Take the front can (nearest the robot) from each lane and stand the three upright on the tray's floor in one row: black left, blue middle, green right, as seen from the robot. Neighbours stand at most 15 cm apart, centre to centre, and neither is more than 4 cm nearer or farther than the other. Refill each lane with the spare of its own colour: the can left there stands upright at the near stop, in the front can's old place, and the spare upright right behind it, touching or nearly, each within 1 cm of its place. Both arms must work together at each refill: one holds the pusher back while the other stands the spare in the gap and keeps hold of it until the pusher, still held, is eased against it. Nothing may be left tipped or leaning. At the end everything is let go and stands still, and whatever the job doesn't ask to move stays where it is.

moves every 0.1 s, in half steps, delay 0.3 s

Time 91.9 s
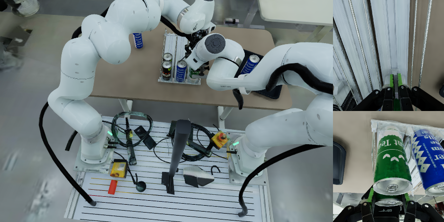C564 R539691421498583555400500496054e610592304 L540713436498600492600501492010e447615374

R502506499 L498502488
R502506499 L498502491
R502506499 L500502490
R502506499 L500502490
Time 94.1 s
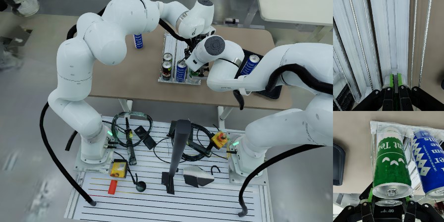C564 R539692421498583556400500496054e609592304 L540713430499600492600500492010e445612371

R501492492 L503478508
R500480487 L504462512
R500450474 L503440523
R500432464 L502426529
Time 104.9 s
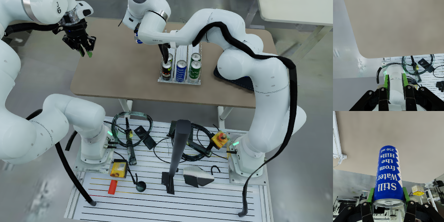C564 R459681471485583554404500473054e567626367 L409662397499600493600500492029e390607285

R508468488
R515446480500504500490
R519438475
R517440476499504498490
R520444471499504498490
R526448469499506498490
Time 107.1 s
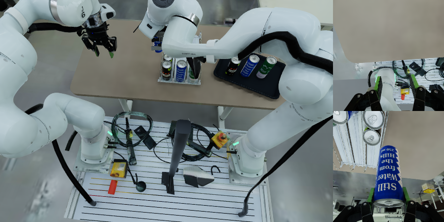C564 R490655428493583555401501486054e596593327 L430666399498600494600501491061e392603291

R542496444 L571510510
R542496444500504500490 L573510508
R542498441500504500490 L572510507
R542498441500506500490 L572508507
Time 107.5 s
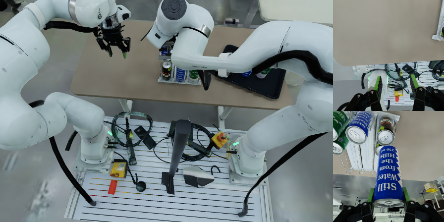C564 R499654417494583556401500489054e603592314 L445668401498600494600501491061e395599297

R544496442 L573510508
R542496444498504501490 L573510508
R537498447 L573512508
R534500455500504500490 L573510508
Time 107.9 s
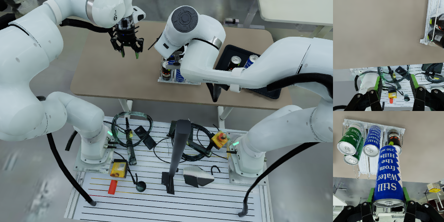C564 R507654406496583556400500492054e610592303 L457670402498600494600501491061e398596303

R529500462 L573510508
R520510471 L573510508
R512518480 L573510508
R508524488498502501490 L572510507
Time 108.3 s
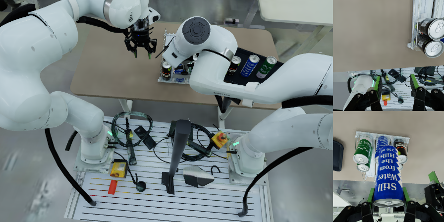C564 R515654395497583556400500495054e618595293 L473673404498600494600501491061e403593312

R503538495 L575510507
R500556497 L573510508
R497568500 L570510508
R495560504 L570510508
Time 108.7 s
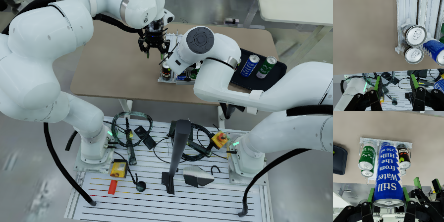C564 R518659391498583555400500496054e621596290 L487675406499600493600501491061e409591322

R495550504 L571510510
R495544504 L567510508
R497530502 L542508508
R495514504 L532504505
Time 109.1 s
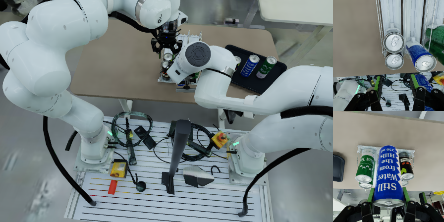C564 R519672390498583555400500496054e620596291 L502678407499600493600500491061e415591331

R497506502 L531502504
R497508502 L538506503
R497508502 L531506504
R495504504 L522502503
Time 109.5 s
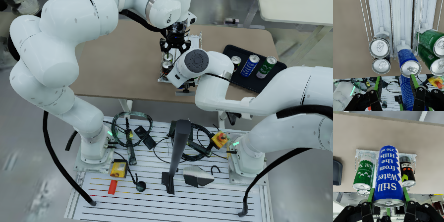C564 R519678390498583555400500496054e618595292 L510679409499600493600500491061e419592338

R496502501 L518500501
R497500502 L511502501
R497498502 L511504501
R497498502 L513502500
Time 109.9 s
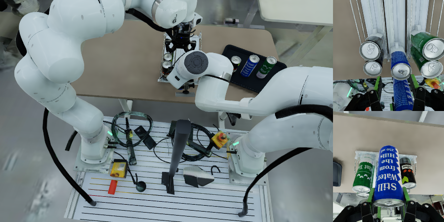C564 R519680390498583555400500496054e618595292 L516680409499600493600500491061e422593342

R497498502 L518502501
L517502502
L508502501
hold
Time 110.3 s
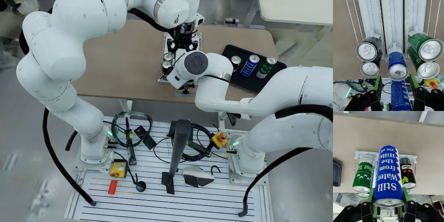C564 R518680390498583555400500496054e617595292 L518680409499600493600500491061e423593343

hold
hold
hold
hold
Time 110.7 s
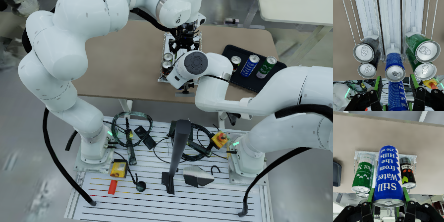C564 R518680390498583555400500496054e617595292 L519680410499600493600500491061e424593345

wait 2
L500510497
L501520494
L500540490
L501550489
L501550492
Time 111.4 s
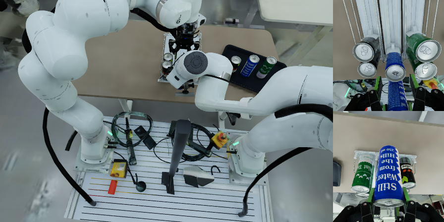C564 R518680391498583555400500496054e617595292 L519681409498600493600501492061e424593345

L502544496
L503530500
L503522500
L503508500
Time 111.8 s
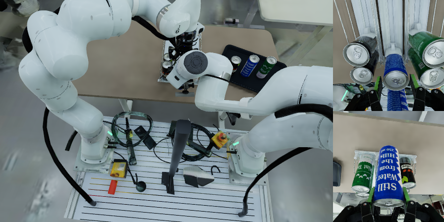C564 R518679391498583555400500496054e617595292 L519690407498600493600501492061e425594345

hold
L500502500502500499460
L500502500502500499460
L500502500500500500460
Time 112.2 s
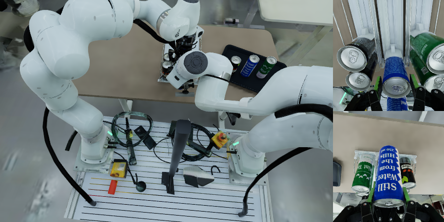C564 R518679391498583555400500496054e617595292 L519694407498600493600501492061e425594346

L500502500500500500460
L500502500500500500460
L500502500500500500460
L500494500
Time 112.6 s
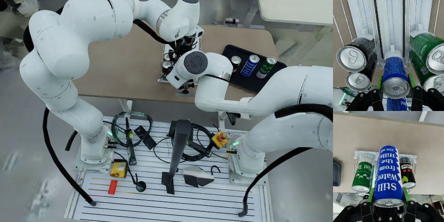C564 R518679391498583555400500496054e617595292 L519694407499600493600501492054e425594346

L500486500
L500484516
L501486530
R500500516 L501494553
R501500530 L503498562
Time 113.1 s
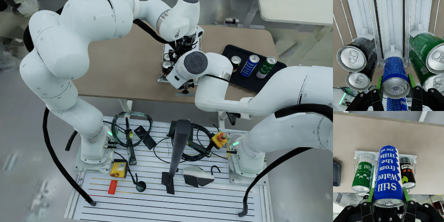C564 R518679391498583555400500496054e617595292 L519693407499600493600501492054e425594346

R501500553 L503496564
R501500563 L503494562
R501500568 L502494547
R499500567 L501496533
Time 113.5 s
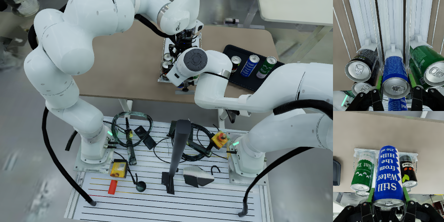C564 R518679394498583555400500496054e616594295 L520693416499600493600501492054e427595351

R499502550 L500496516
R500504536 L499496508
R500518513 L498496507
R500530503 L498496507
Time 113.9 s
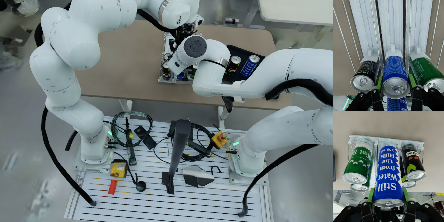C564 R519680408498583555400500496054e611592301 L520692423499600493600501492054e429597356

R497532492 L496498495
R497522490 L495500484
R500522487 L495508481
R500522487 L497512490
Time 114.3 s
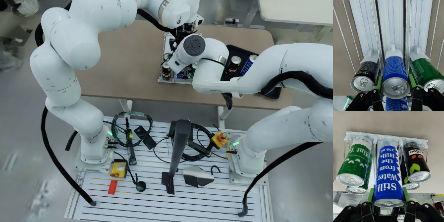C564 R519683411498583556400500496054e609592305 L520692424499600493600501492054e429597356

R500522487 L498510501
R500522487 L500504503
R500522487 L500504503499500498514
R500522487 L500504503499500498506
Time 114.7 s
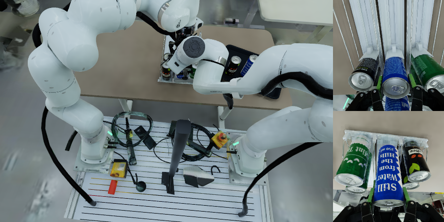C564 R519683411498582557400500496054e609592305 L519694420498600493600501491054e428597354

R500522487 L500504503499500498506
R500522487
R501522489 L504496518
R501522489 L505496535
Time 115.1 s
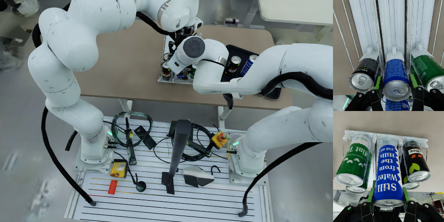C564 R519683411498582557400500496054e609592305 L519694421499600493600501492059e428597354

R501522489 L507498551
R501522489 L506502546
R501522489 L506498533
R501522489 L503506523501500502470
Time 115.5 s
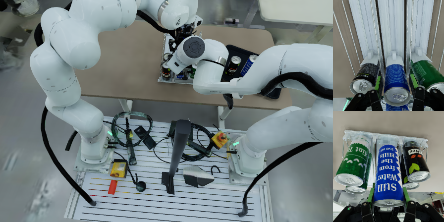C564 R519683411498582557400500496054e609592305 L520694426500600493600500492059e429598357

R501522489 L502514516501500502470
R501522489 L504518515500500500473
R501522489 L506514513500500500482
R501522489 L502506509500500500492
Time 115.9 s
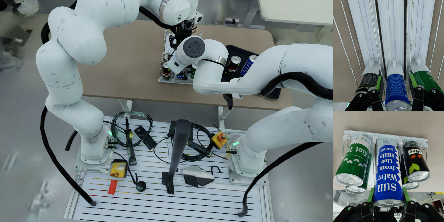C564 R519683411498582557400500496054e609592305 L521696432499600493600501492052e432601362

R501522489 L504506505
R501522489 L502510506
R501522489 L503512508
R501522489 L503512508
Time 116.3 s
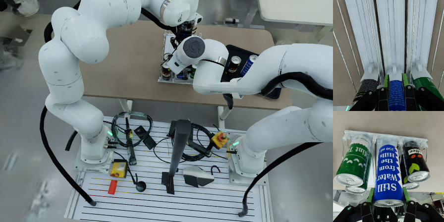C564 R519683411498582557400500496054e609592305 L521699434499600493600501492029e433602364

R501522489 L504504505
R501522489
R501522489
R501522489
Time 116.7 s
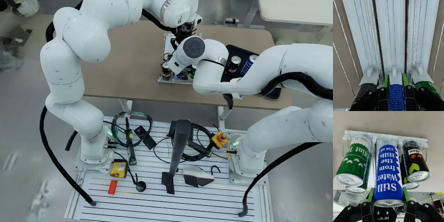C564 R519683411498582557400500496054e609592305 L521701435499600493600500492029e433603365

R501522489
R501522489
R501522489
R501522489
R501522489
R501522489
R501522489
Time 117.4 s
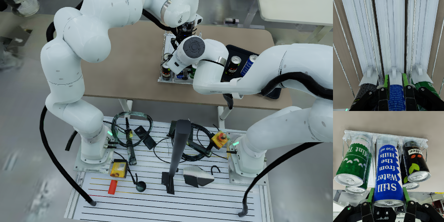C564 R519683411498582557400500496054e609592305 L522701436499600493600500492029e434603366

R501522489
R501522489
R501516492 L498512491500502500486
R501510494 L498526481500502500486
R500508497 L496536475500500500488
R502504499 L497532480
R500502500 L498522484
L500514490
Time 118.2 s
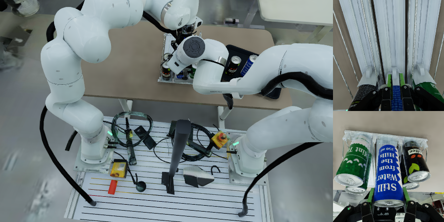C564 R519683411498583556400500496054e609592305 L521704433498600493600501491016e434603365

L500512490
L499512493
L499514493
L499514493
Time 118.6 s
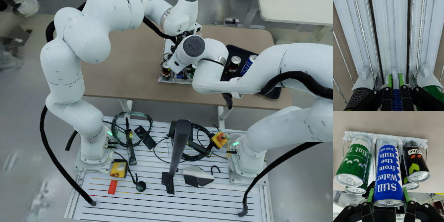C564 R519683411498583556400500496054e608592305 L521709431498600493600501491015e434603365

L499510496
L499508496
L501508494
L499506496
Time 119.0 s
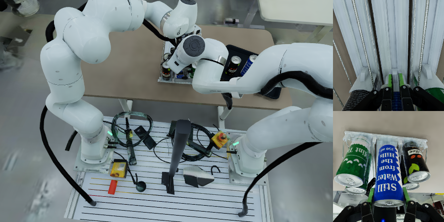C564 R519683411498583556400500496054e608592305 L521711429498600493600501492015e434603365

L500504497
hold
hold
L500502497502500499484
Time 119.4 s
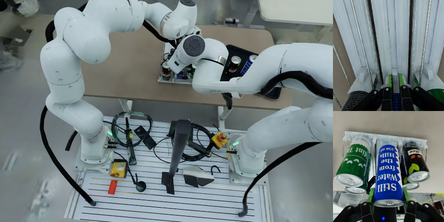C564 R519683411498583555400500496054e608592305 L521712429498600493600501492015e434603365

L500502497500500500484
L500502497500500500487
L499500498500500500490
L499500498500500500490
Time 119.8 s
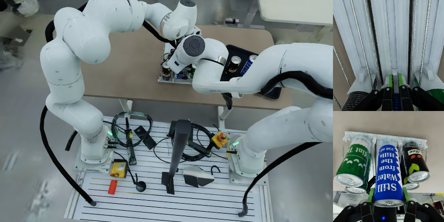C564 R519683411498583555400500496054e608592305 L521713429499600493600501492011e434603365

L499500498500500500490
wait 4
L500500513
L502500529
R502486499 L505500557
R502472499 L507500579
R502466499 L507500566
R500442500 L506500559
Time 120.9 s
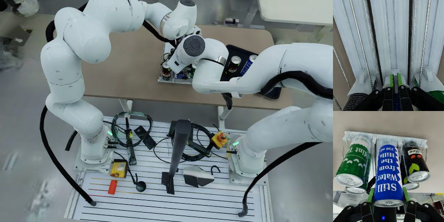C564 R519683411498583555400500496054e609592305 L521713431499600493600500492010e434603366

R502428499 L505500557
R502416499 L505500567
R502416496 L506500569
R500420497 L507500566
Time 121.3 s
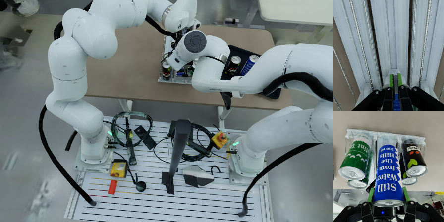C564 R519679411498583555400500496054e610592303 L522713442499600493600500492010e437608372

R502430499 L505500555
R502448509 L505502542
R503462520 L502502532
R506472549 L502502522
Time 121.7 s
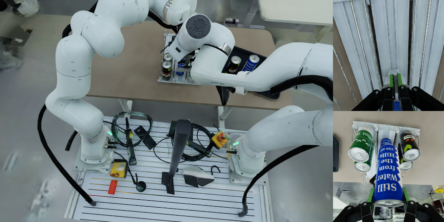C564 R519662410498583555400500496054e613593300 L523713455499600493600500492010e440614379

R505482567 L502502512
R502492567 L501502504
R501490566 L501502504
R504484566 L501502507
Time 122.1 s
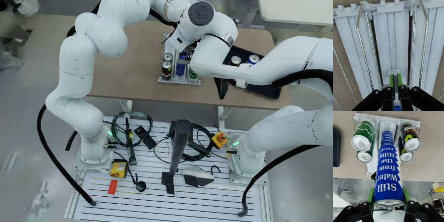C564 R520657416498583555400500496054e613592302 L523713459499600493600500492010e441618382

R506484572 L501502507
R504490569 L502502506
R502490557 L501502504
R501506537 L501502504
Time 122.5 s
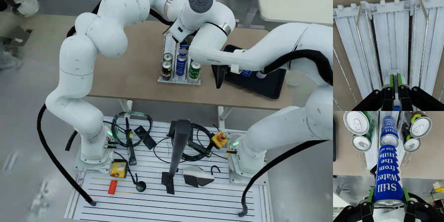C564 R521657430498584555400500496054e608591310 L523713459499600493600501492010e441618382

R500522523 L501502504
R499546506 L501502504
R500556503 L501502504
R500558500 L501502504
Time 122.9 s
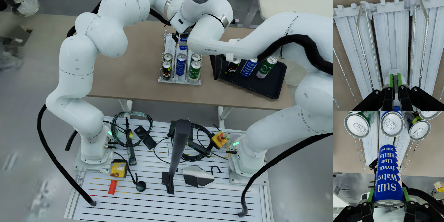C564 R522660440498584555400500496054e605591318 L523713459499600493600501492010e441618382

R498556501 L501502504
R500554503
R500556503
R498556504
